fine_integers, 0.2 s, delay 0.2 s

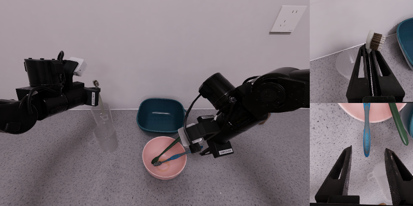R 346 -102 147, 22 24 -95, 93 23 28, 42. L 509 230 228, 89 -26 -38, -30 -95 -6, 6. Camera 114 36 495, 77 -1 -64, -1 -100 0
34615,-10172,14683,18616,24373,5058,4157,50941,23029,22819,24784,-4317,16725,598

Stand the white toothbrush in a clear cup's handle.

34634,-10192,14711,18620,24373,5058,4194,51028,23115,21492,24754,-4226,16645,0
